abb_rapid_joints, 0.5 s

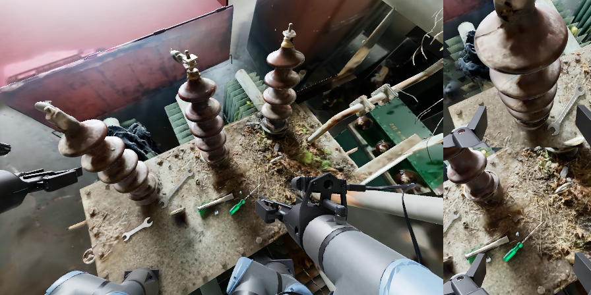R joints 66 -138 114 -89 -77 -17, 291 -200 407, 43 5 -90, -7 -99 -8, 88. L joints 73 -127 111 -104 -81 -17, 373 342 436, 51 -1 -86, 2 -100 2, 87. Camera 250 -44 857, 39 -3 -92, -3 -100 2
T_ROB_R: MoveAbsJ [65.8,-137.8,114.3,-88.8,-77.2,-17.5], vmax, fine, tool0;
T_ROB_R: g_MoveTo 87.6;
T_ROB_L: MoveAbsJ [73.1,-126.8,110.9,-103.7,-81.5,-16.7], vmax, fine, tool0;
T_ROB_L: g_MoveTo 87.1;

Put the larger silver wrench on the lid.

T_ROB_R: MoveAbsJ [82.7,-117.7,112.2,-100.2,-80.9,8.7], vmax, fine, tool0;
